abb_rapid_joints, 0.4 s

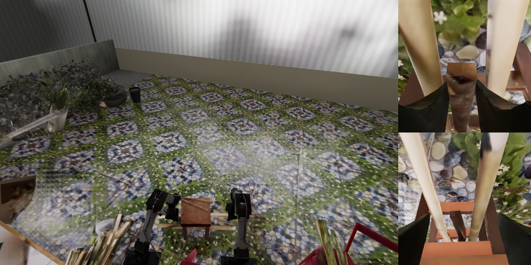R joints 1 123 77 -45 -3 87, 369 -263 213, -3 5 -100, -100 -6 2, 86. L joints -19 135 76 -33 -3 -112, 357 156 135, -2 5 -100, 100 5 -1, 31. Camera -566 -86 1649, 82 5 -57, 6 -100 0
T_ROB_R: MoveAbsJ [0.6,123.5,76.9,-44.9,-2.8,87.1], vmax, fine, tool0;
T_ROB_R: g_MoveTo 86.2;
T_ROB_L: MoveAbsJ [-19.4,134.7,75.7,-33.0,-2.6,-112.4], vmax, fine, tool0;
T_ROB_L: g_MoveTo 30.7;

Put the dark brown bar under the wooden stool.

T_ROB_R: g_MoveTo 87.0;
T_ROB_L: MoveAbsJ [-19.9,138.2,75.2,-28.9,-2.3,-113.8], vmax, fine, tool0;
T_ROB_L: g_MoveTo 0.0;
